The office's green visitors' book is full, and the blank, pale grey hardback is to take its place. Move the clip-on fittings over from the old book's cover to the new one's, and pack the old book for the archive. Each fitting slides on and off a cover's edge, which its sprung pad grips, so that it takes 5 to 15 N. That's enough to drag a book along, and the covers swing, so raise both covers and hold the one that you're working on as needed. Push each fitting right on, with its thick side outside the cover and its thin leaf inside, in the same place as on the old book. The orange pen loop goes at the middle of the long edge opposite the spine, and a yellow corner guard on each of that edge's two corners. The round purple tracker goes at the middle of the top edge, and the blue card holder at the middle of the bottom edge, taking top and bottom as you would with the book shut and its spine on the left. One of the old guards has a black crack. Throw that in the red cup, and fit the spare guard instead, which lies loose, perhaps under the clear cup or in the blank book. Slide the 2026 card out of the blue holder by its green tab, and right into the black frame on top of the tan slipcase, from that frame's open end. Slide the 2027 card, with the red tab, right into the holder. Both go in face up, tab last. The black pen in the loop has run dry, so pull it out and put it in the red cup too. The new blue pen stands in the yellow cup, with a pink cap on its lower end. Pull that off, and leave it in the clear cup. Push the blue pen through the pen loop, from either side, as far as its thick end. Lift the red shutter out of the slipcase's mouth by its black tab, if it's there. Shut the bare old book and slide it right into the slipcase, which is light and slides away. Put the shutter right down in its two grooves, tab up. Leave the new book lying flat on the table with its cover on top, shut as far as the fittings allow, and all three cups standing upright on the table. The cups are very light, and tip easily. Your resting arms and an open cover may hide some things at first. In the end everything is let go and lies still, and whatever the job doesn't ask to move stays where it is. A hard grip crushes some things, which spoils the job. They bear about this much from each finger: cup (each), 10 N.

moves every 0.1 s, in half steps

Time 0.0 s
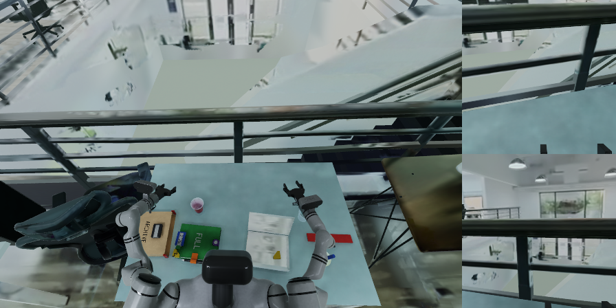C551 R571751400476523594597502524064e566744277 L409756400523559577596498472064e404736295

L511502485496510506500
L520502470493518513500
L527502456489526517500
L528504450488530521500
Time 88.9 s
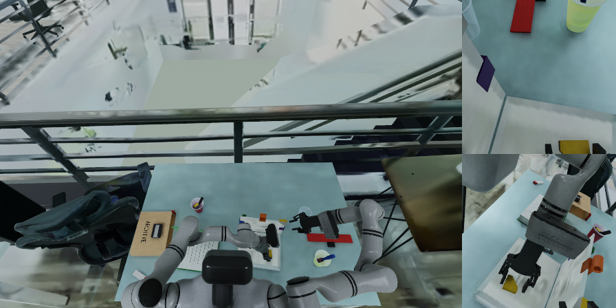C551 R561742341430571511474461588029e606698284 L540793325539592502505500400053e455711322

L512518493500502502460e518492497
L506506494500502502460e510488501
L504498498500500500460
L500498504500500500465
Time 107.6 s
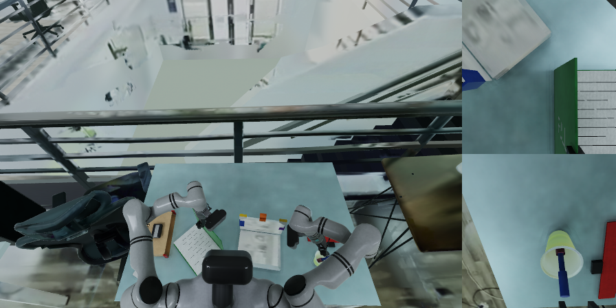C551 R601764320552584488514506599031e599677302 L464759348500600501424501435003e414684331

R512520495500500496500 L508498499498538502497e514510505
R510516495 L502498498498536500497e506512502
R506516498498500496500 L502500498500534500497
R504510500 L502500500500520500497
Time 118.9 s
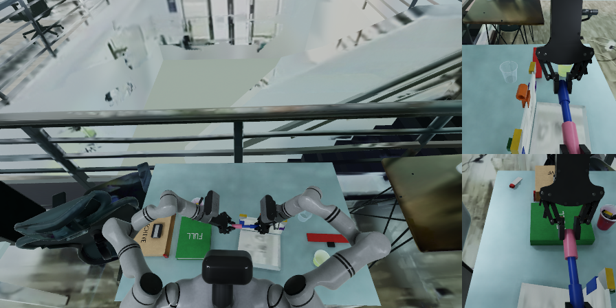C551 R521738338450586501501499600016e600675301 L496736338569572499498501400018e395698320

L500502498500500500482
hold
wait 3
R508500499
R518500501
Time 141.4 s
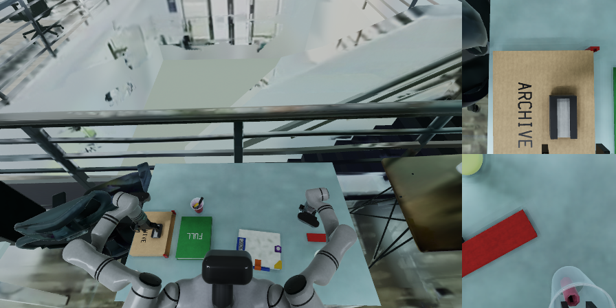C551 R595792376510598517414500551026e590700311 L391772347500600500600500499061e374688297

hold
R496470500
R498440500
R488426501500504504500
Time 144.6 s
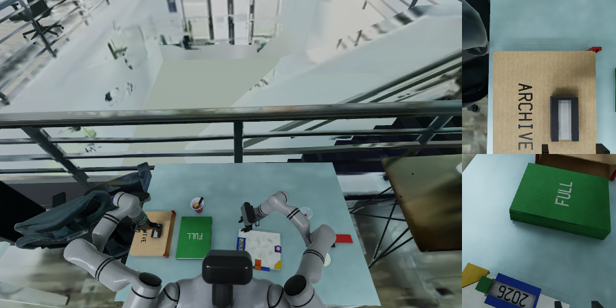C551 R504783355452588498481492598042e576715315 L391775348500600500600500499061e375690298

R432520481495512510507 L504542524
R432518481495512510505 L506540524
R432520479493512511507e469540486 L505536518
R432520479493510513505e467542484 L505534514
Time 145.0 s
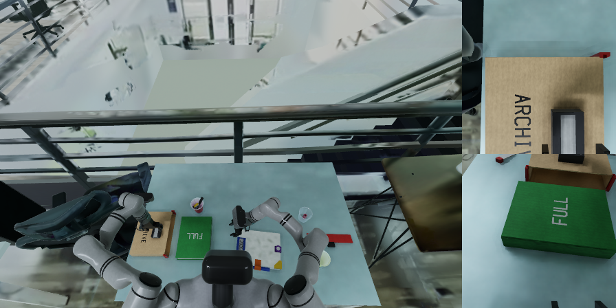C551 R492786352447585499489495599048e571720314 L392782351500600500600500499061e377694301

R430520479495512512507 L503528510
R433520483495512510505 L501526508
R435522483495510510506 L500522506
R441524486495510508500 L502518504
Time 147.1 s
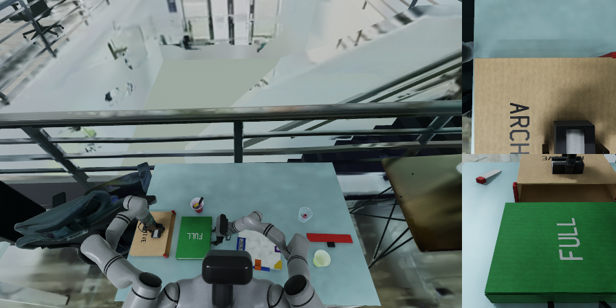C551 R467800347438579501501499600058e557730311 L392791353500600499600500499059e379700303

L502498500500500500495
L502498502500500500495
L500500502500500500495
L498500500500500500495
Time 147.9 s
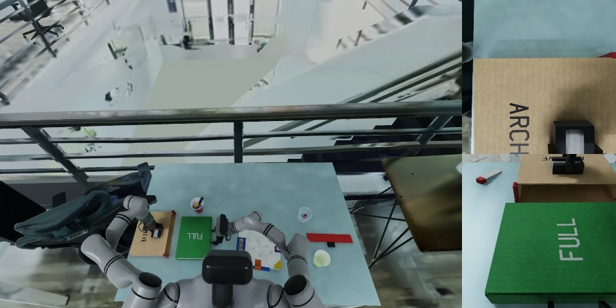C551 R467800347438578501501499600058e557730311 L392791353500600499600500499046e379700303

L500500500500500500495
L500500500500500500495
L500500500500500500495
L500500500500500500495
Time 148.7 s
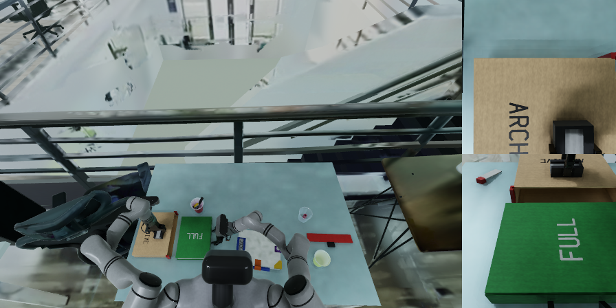C551 R467800347438578501501499600058e557730311 L396791351501600500600499499044e379700302

L530502474
L529502480
L527504486
L527504492
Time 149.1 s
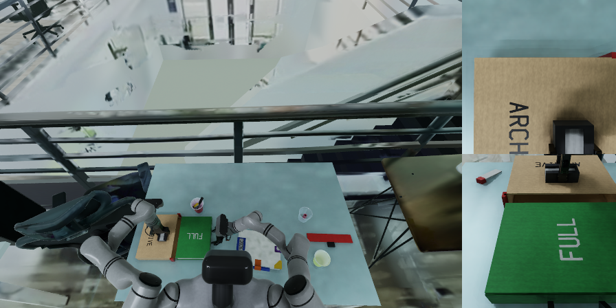C551 R467800347438578501501499600058e557730311 L401791348500600500600500500044e379701302

L532502494
L532502498
L530502500
L542502499
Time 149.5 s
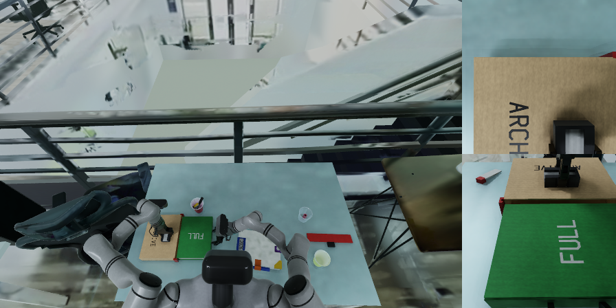C551 R467800347438579501501499600058e557730311 L406792348499600499600501500044e380702303

L556500498
L568500499
L570500501
L574500500
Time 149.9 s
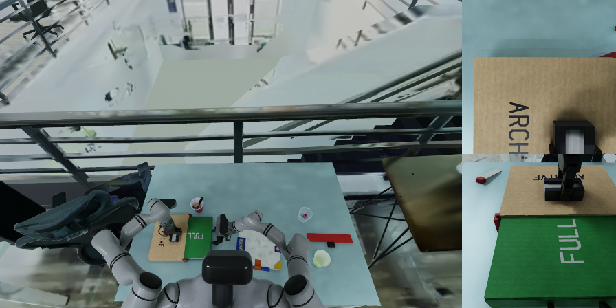C551 R467800347438579501501499600058e557730311 L419792348499600499600501500044e385704309

L576500498e538526527
L576500498e540526527
L580500498
L578500500
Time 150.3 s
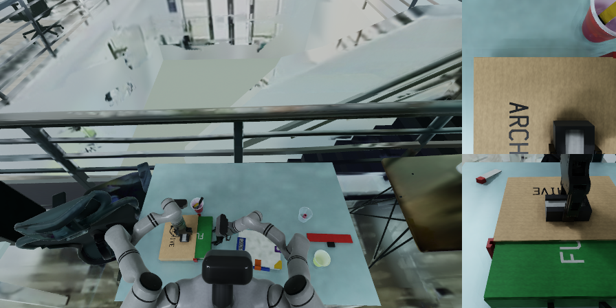C551 R467800347438579501501499600058e557730311 L432792347499600499600501500044e393708314

L576500498
L550500498
L542500499
L540502499
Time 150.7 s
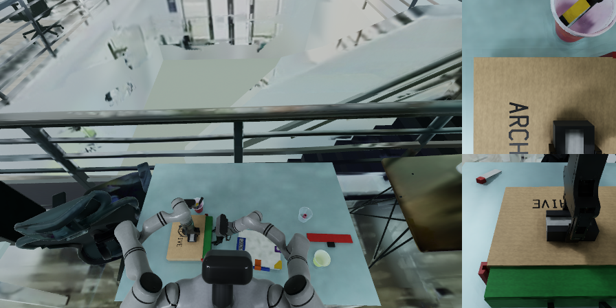C551 R467800347438579501501499600058e557730311 L441792347499600499600501500044e398709318

L544500499
L532500500
L528500500
L524500500
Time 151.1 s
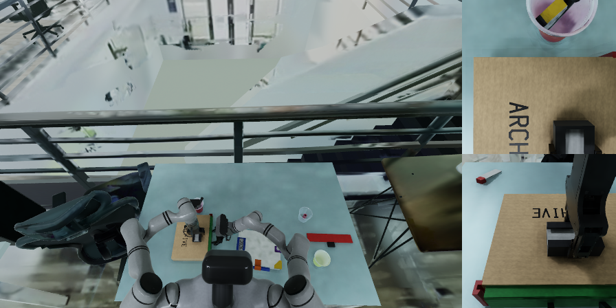C551 R467800347438578501501499600058e557730311 L447792347500600499600500499044e403710320

L520500499
L518500499
L520500500
L522500500
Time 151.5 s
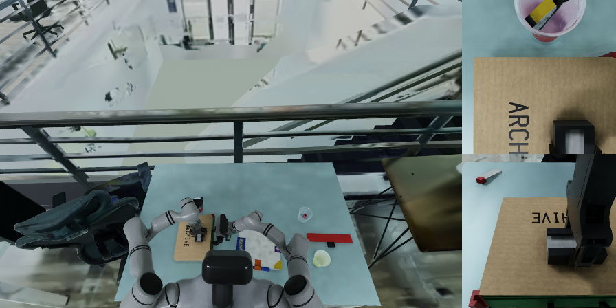C551 R467800347438579501501499600058e557730311 L450792347500600499600500499044e405710321

L520500499
L514500499
L508500499
L506500500
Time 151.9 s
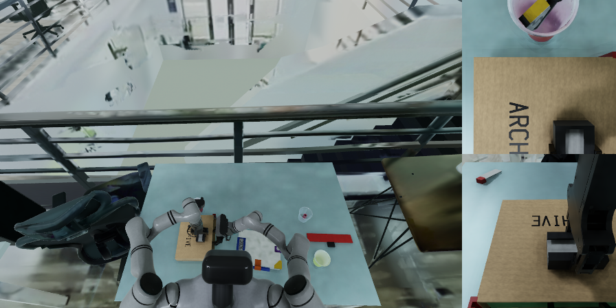C551 R467800347438579501501499600058e557730311 L452792347499600499600501499044e406711322

L506500500
L506500500
L506500500
L506500500
L506500500
L506500500500500498514
L506500500500500498514
L502500500500500500510
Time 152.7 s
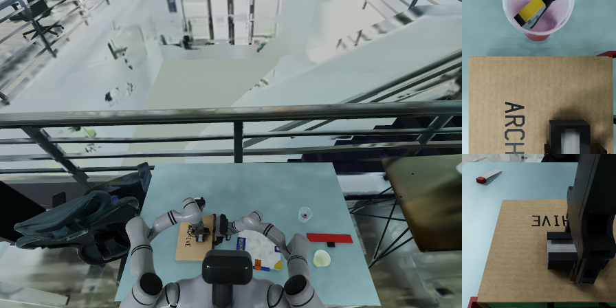C551 R467800347438579501501499600058e557730311 L453792347501600499600499499055e407711322

hold
hold
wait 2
R516476501
R534454499
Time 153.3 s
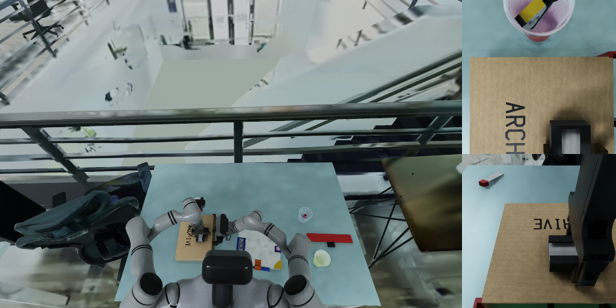C551 R468797346438578501500500600058e559729311 L453792347500600499600500499057e407710322

R557452506500504500500 L500470500
R567458507500508498500 L500440500
R565472507500510498500 L508426497500504500500
R555482508500510498500 L509428487496504500500
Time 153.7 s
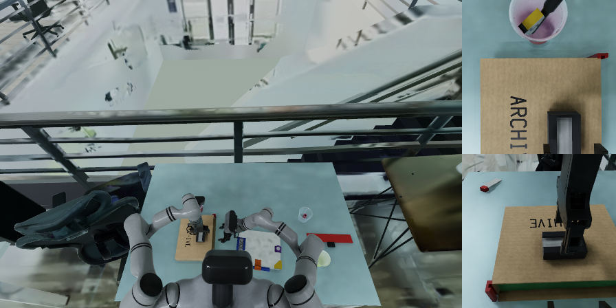C551 R478789347437578503504499600058e569727309 L453783346499600499600501499057e407706324

R551488506498512498500 L513432483496504498500
R557484506500514498500 L522446472492506501500
R569482507500516498500 L533460457486508501500
R575484510500518498500 L549476454486508499500
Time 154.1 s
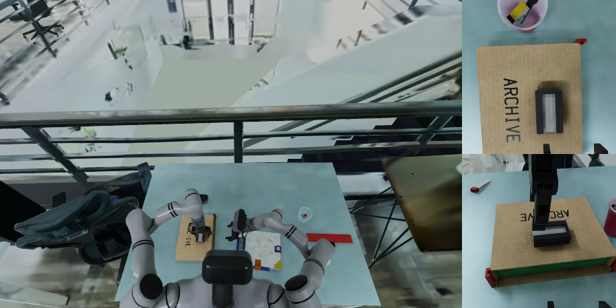C551 R490784349438578510515500599058e578726304 L458771339499600491600501495057e412701328

R575484508500518498500 L557488458488506499500
R573484507500518498500 L563498461488506501495
R575484506498518498500 L566504465490506501495
R575484506498516498500 L556506474494506500495
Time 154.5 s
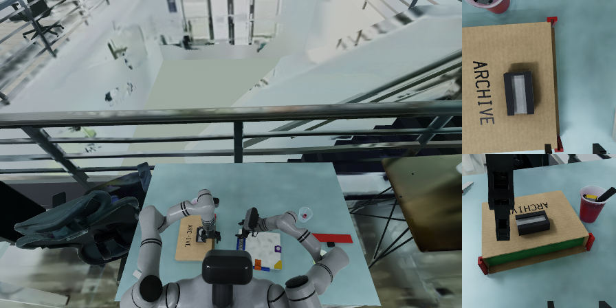C551 R503780350440578517527500596058e587723297 L470771332498599484600501492053e423701330

R575484506500518498500 L545506483496504498500
R573484507500518498500 L551510482496502498495
R573486505498518498500 L561514479494502500500
R574486502498518498500 L565514479494504500495
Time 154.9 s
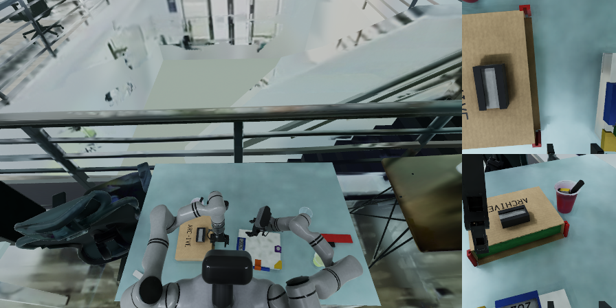C551 R517776352442578524538500592058e594720290 L480773329498598480600500491048e433702331

R574486500500518498500 L559512482496506500500
R574488500500520498500 L553512484496504500495
R574488498498520498500 L549512486
R574488496498520498500 L541510487498504500500
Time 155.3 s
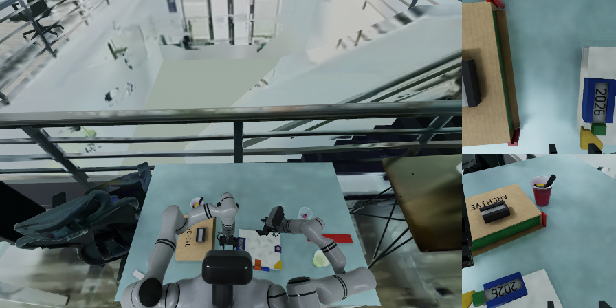C551 R529773352446578530549500587058e599717282 L489775327497597478600500490043e442702330

R574490496498522498500e514492451 L539508487
R574492494498522498500e512494449 L535508489498502498500
R574494492498520498500 L531508492
R573494488498522498500 L527506492498502500495
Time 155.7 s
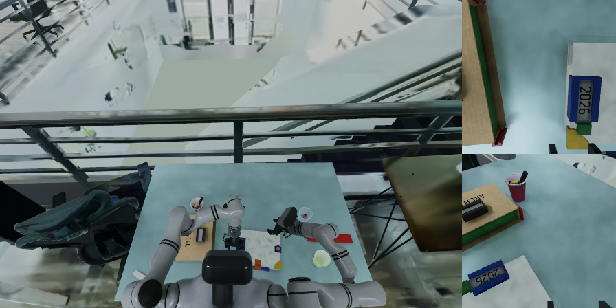C551 R545770352452579538563500578058e602715271 L496777325497597477599500489042e449701328

R573494488498522498500 L525504492498502500495
R573496488500522500500 L523504492
R573498488500524500500 L521504492
R573500484498524498500 L521502492
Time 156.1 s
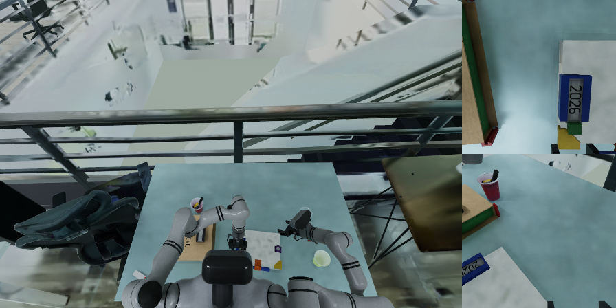C551 R559769350458579545574500567058e603712261 L500778323497597476599501489038e453701327

R573498484498524498500 L520502495498502498500e516486497
R573498482498524498500 L518502495e514484499
R573500480498524498500 L514502499
R573502480498524500500 L508500499
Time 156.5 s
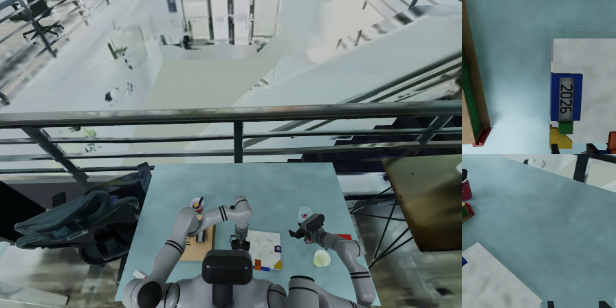C551 R571768347466579550583500556058e603710254 L503778323497597475599500488038e456699326

R573504479498526500500
R570504477498526498500
R570504477498524498500
R571506479500524498500e485502467
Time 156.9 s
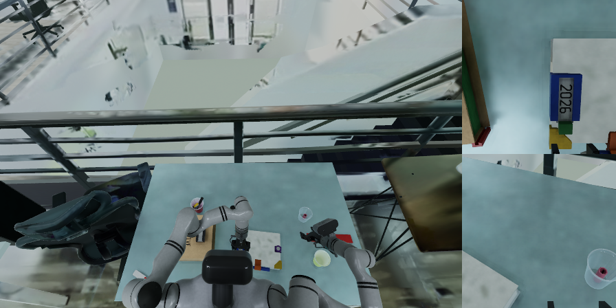C551 R586769343476580556592500539058e601708245 L503778323497597475599500488038e456698326

R572506477500526500500e484504469
R568506475498526500500 Le500486502
R570504477498526500500 Le500484504
R570504477498526498500 L500496504
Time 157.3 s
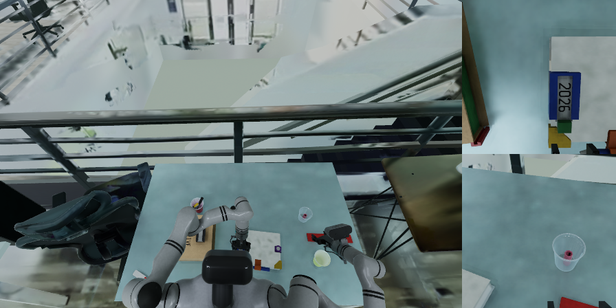C551 R598769340485580558597501524058e599708240 L503778322497597475599500487038e456697327

R570506477498526498500 L500500504
R568506475500524498500 L500500500
R570506473500524500500
R564510465498522500500
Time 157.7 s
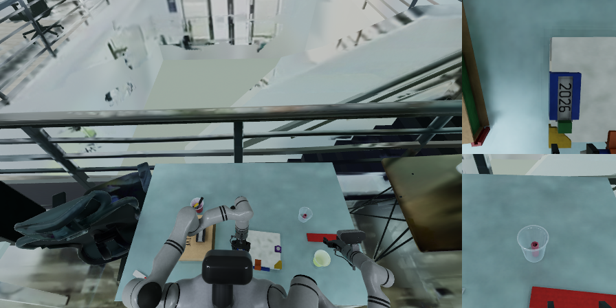C551 R614770334497580560600500505058e597707236 L503778322497597475599500488038e456697327

R557512462498520500500
R534510473498512500500
R522512470500506500495
R515514465500504498495
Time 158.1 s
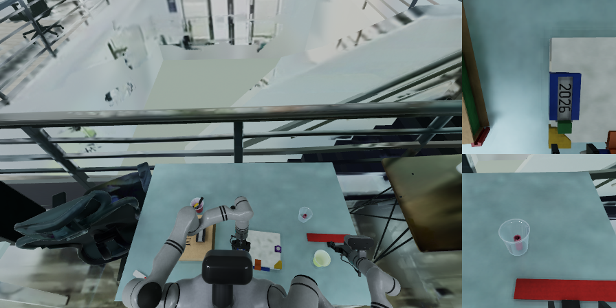C551 R620772330501580560600500499057e595707233 L503778322497597475599500488038e456697327

R517518461498506500500 Le500486502
R512510475 Le500486502
R508508479
R504508480
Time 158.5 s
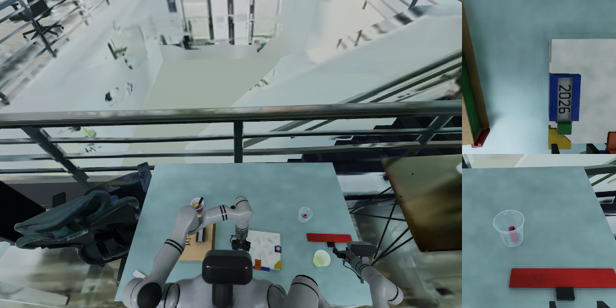C551 R622774324502580560600500497054e592708230 L503778323497597475599500488038e456695327

R504510480
R505508482
R505506482
R505506482
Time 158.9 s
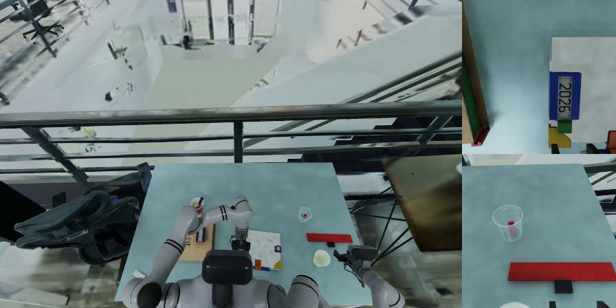C551 R622775321502580560600500497054e591708229 L503778322497597475599500488038e456695327

R505508482
R503506488
R502502494
hold
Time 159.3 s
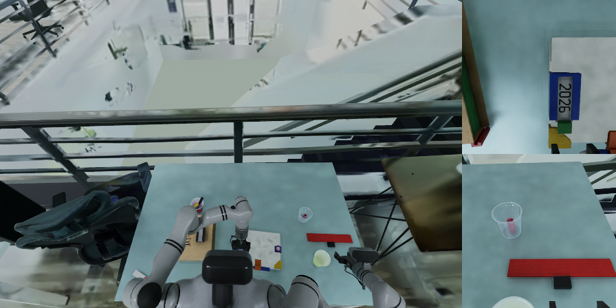C551 R623776319502580559600500496054e590709228 L503778322497597475599500488038e456695327

hold
R502500496
R502500496
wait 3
R501512520 L500518500
R503524538 L498536502
